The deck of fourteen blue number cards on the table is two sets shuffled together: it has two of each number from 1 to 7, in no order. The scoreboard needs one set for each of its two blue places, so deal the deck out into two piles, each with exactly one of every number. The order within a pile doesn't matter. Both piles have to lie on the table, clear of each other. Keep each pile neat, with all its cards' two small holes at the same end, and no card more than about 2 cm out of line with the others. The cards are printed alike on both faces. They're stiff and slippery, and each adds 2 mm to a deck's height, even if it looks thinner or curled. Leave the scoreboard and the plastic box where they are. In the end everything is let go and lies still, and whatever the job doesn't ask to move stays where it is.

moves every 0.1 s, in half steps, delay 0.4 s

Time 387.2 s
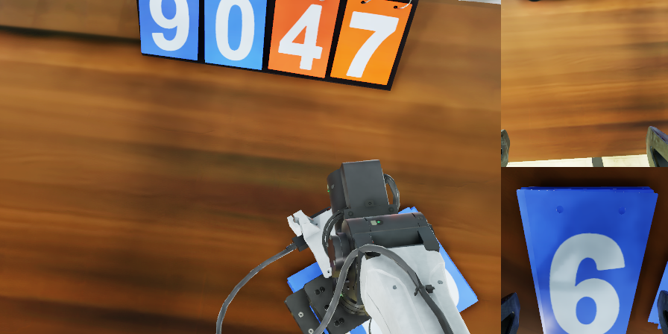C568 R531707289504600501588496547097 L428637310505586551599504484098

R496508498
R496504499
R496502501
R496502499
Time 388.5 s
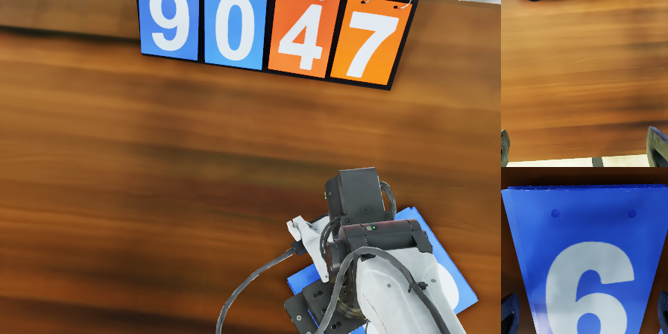C568 R531711289504600501589496546097 L428637310505586551599504484098

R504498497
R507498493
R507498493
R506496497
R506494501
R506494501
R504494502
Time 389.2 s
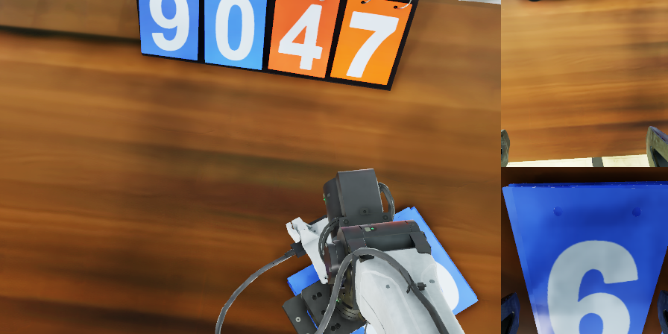C568 R531712288504600500589497546097 L428637310505586551599504484098

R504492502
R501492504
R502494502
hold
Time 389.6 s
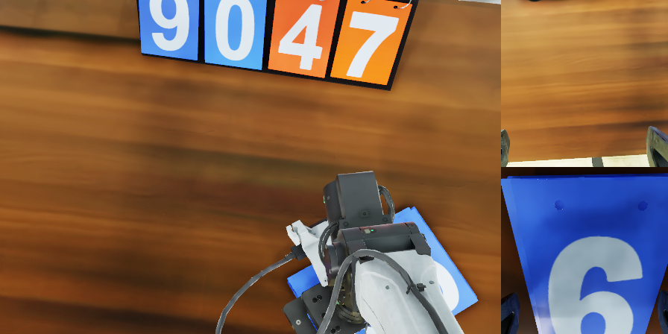C568 R531712287504600499589497546097 L428637310505586551599504484098

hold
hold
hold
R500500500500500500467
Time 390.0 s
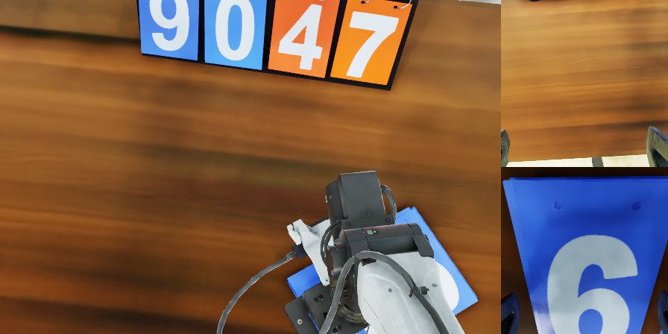C568 R531711288504600501589496546097 L428637310505586551599504484098

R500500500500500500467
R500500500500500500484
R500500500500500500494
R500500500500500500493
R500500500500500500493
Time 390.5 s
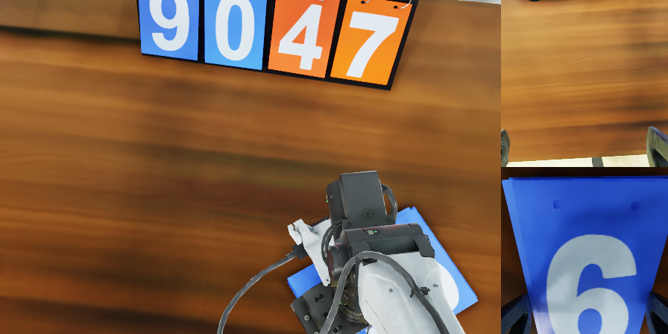C568 R531711288504600501589496546076 L428637310505586551599504484098

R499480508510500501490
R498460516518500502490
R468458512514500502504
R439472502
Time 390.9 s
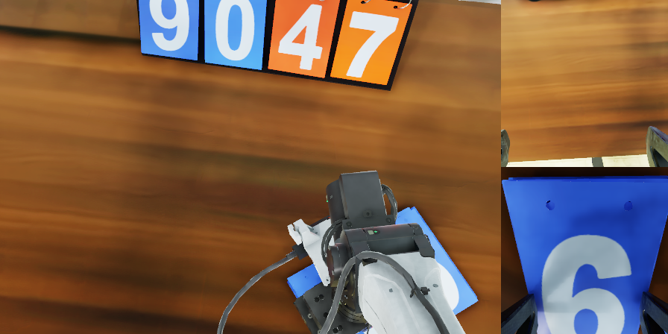C568 R531711288504600501589496546072 L428637310505586551599504484098

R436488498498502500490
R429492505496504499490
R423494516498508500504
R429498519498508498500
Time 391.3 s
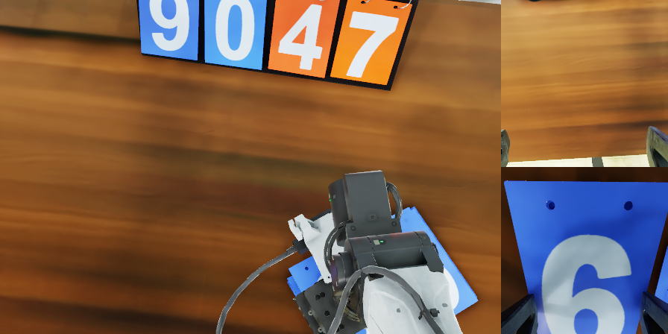C568 R529706289503600508588494547072 L428637310505586551599504484098

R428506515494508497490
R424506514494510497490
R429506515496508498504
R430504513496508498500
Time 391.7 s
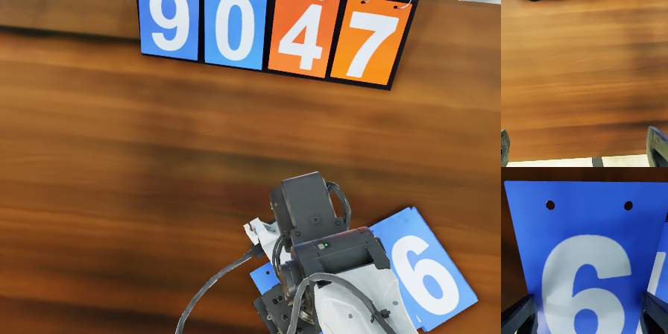C568 R519705288502600507587495549072 L428637310505586551599504484098

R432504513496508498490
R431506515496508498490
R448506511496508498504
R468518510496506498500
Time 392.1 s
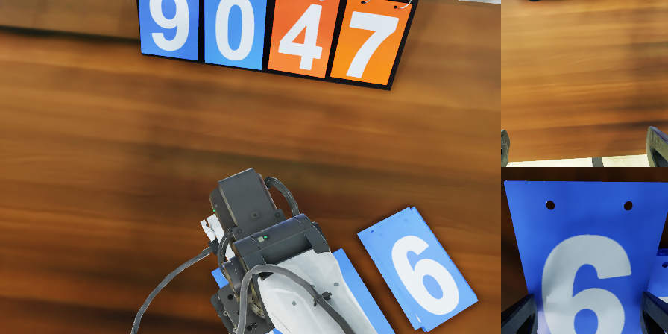C568 R507706289503600504587496549072 L428637310505586551599504484098

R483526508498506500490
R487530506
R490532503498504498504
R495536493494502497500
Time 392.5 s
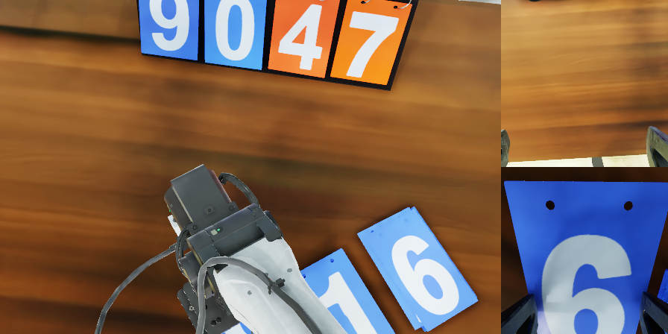C568 R498707290503600503588496548072 L428637310505586551599504484098

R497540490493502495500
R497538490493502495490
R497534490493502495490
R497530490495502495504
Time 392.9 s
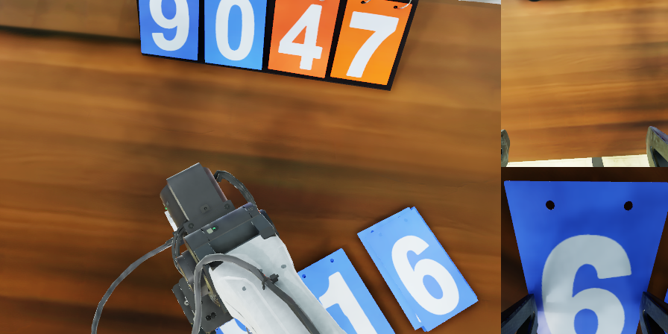C568 R497708291502600504588496547072 L428637310505586551599504484098

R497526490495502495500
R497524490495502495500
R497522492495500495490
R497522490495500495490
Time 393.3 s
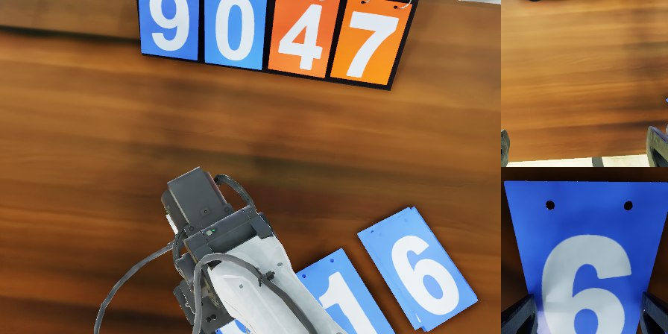C568 R497711291502600504588496546072 L428637310505586551599504484098

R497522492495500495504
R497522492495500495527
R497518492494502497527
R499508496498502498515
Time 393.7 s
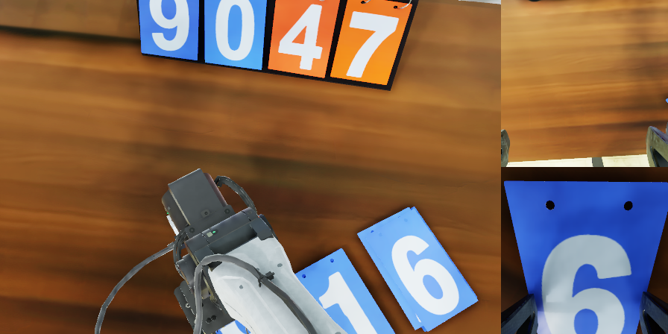C568 R497712291502600504589496546072 L428637310505586551599504484098

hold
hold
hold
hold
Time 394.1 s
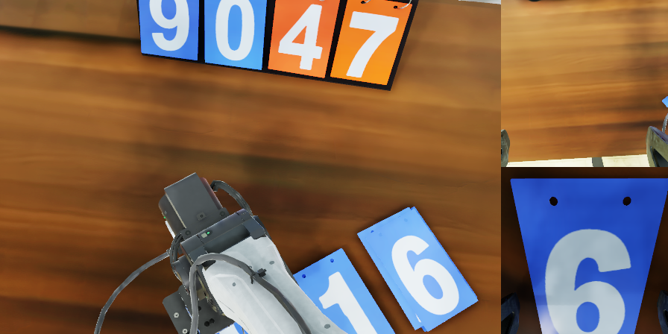C568 R497714290504600501589496546097 L428637310505586551599504484098

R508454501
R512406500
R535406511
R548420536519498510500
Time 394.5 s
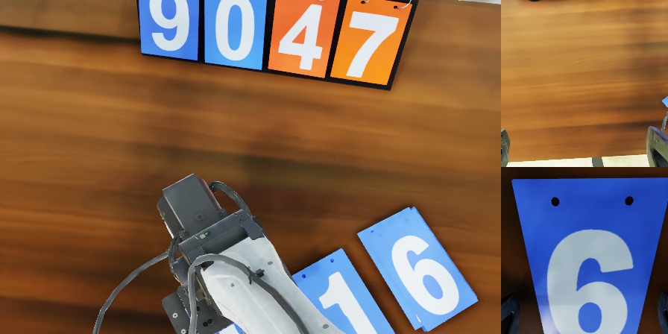C568 R496715290504600501589496546097 L428637310505586551599504484098

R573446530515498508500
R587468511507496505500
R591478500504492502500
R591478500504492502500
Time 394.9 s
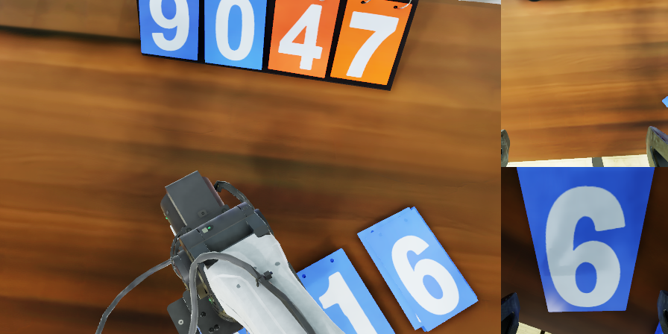C568 R500708287506600497589496545097 L428637310505586551599504484098

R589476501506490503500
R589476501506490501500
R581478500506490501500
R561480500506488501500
